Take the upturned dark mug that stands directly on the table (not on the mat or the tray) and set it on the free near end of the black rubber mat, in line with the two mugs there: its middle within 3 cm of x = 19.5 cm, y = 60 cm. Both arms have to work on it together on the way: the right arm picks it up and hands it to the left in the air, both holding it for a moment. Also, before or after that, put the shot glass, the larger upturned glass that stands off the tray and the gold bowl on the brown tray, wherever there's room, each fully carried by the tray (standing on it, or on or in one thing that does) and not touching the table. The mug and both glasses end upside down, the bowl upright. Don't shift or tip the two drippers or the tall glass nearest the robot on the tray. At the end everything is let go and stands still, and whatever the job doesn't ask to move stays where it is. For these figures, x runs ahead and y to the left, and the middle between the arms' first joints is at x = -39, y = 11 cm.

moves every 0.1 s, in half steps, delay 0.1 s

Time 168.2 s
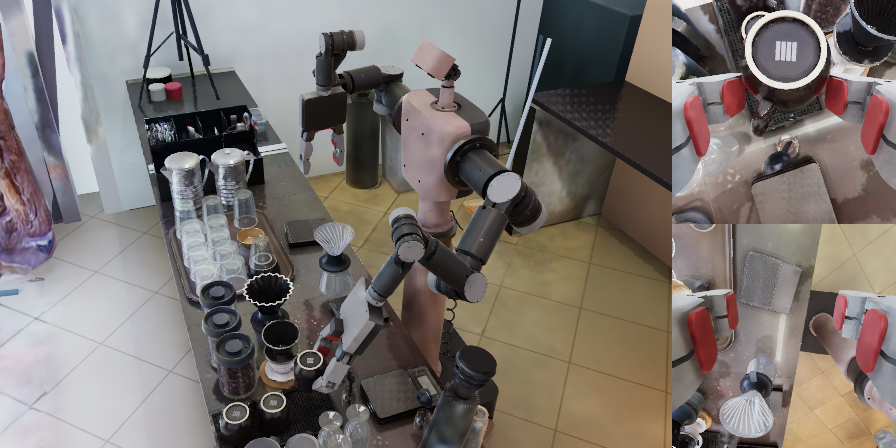C534 R492744692496600508590500543106e496681728 L493782505454589500498500600068e580731525

L500526500
L500528500501500496490
L500528500
L502528501499500497490
L502530501
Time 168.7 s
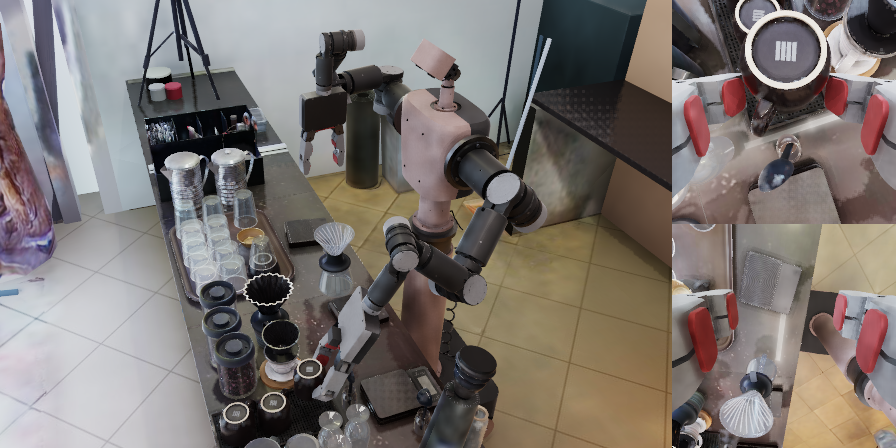C534 R492744692496600508590500543106e496681728 L493789505456590499498500600068e580734526

L500530500499500496490
L500526500
L500526500
L500528500501500496490
L500528500
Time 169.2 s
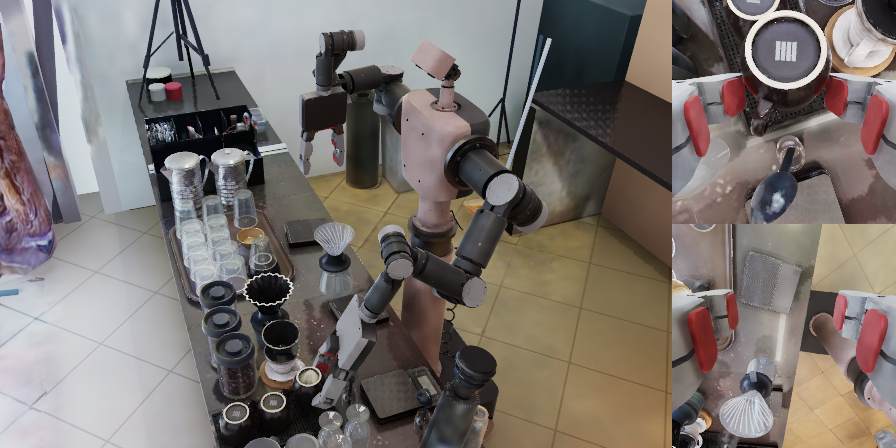C534 R492744692496600508590500543106e496681728 L493798505459591500498500600068e581737527

L500528500
L502528501499500497490
L502530501
L499526502501500496490
L500518500
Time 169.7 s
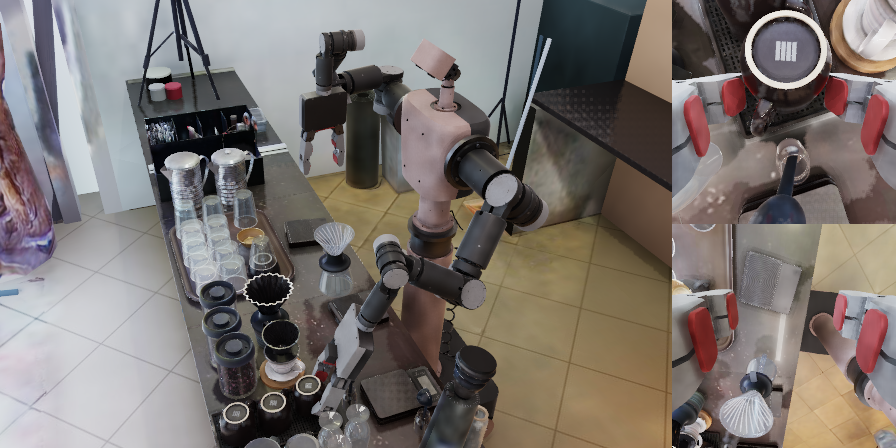C534 R492744692496600508590500543106e496681728 L493805505461592499498500600068e581738528

L502510501
L500504500500500500540
L500500500500500500540
L500500500498500499540
L501500498498500499510
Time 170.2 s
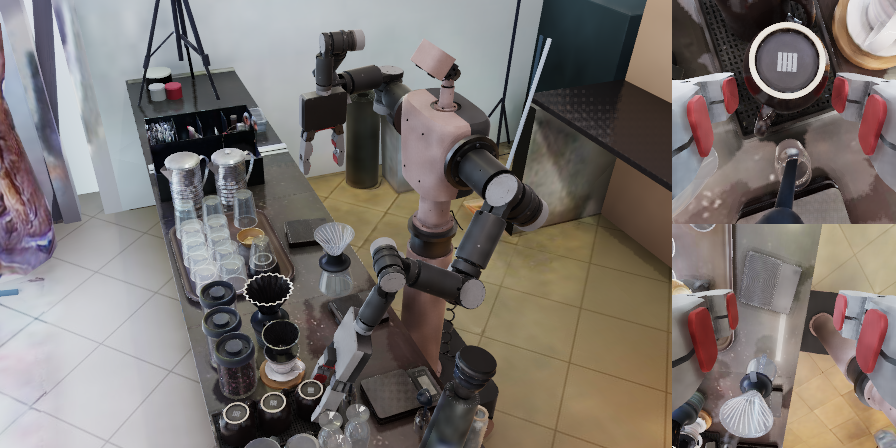C534 R492744692496600508590500543106e496681728 L492805505461592499499501600099e580738529

L500500500500500500509
hold
hold
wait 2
L500488500
L502478501501500503500
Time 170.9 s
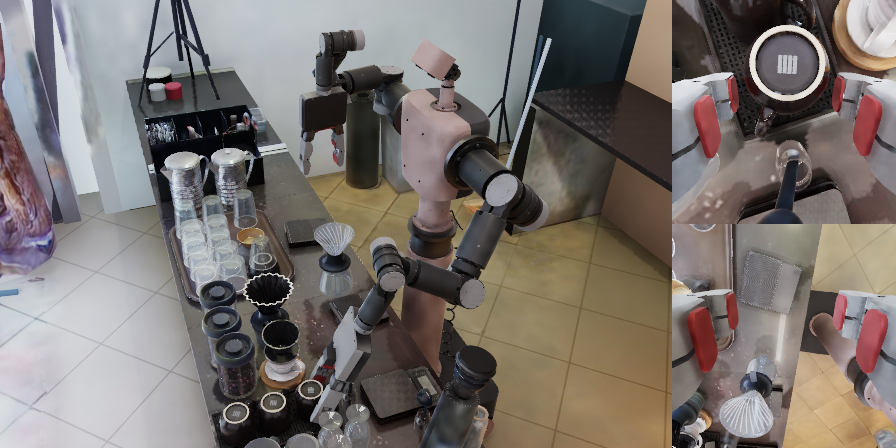C534 R492744692496600508590500543106e496681728 L492805505461592499499501600106e581738528

L500438500500500506500
L503404499498500510500
L523400506500500513500
L544406514500500511500
L552404515499500508500
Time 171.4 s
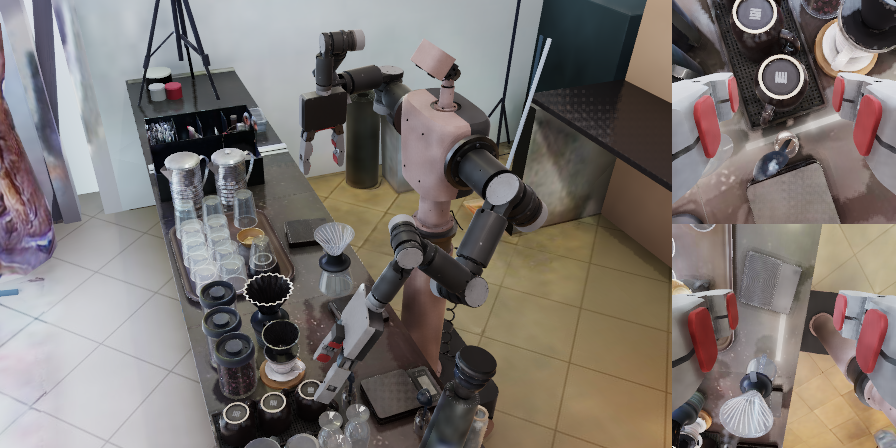C534 R492744692496600508590500543106e496681728 L498783507454589499499500600106e582734526

L550404516500500506500
L523444508
L502484501
hold
hold
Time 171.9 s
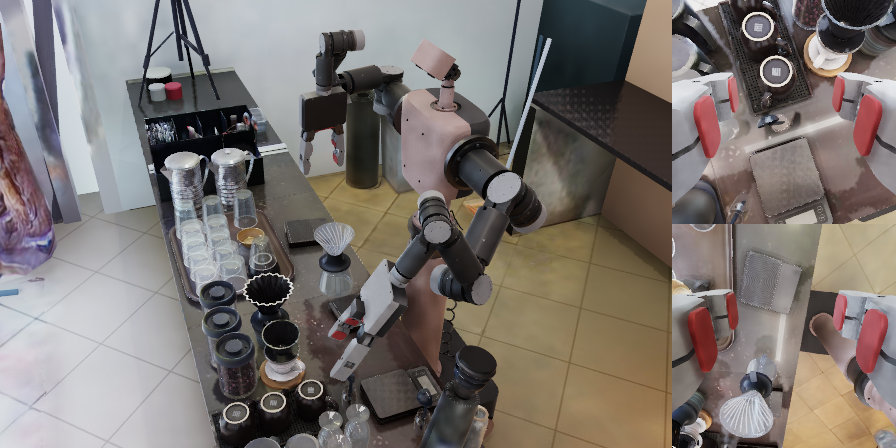C534 R492744692496600508590500543106e496681728 L504771509451587499499500600106e583731524

hold
hold
hold
hold
hold
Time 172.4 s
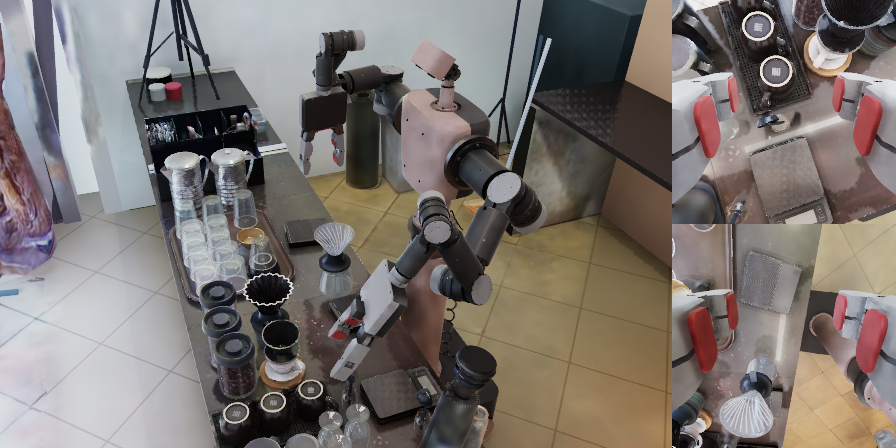C534 R492744692496600508590500543106e496681728 L504771509451587499499500600106e583731524

hold
hold
hold
hold
hold
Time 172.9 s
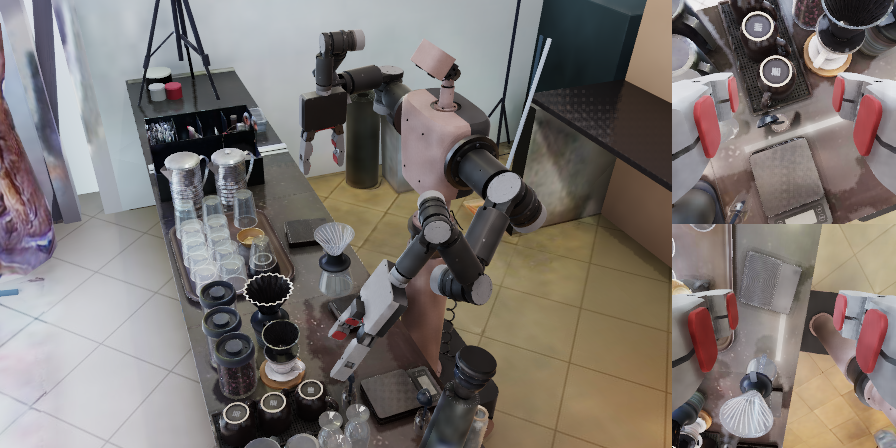C534 R492744692496600508590500543106e496681728 L504771509451587499499500600106e583731524

done
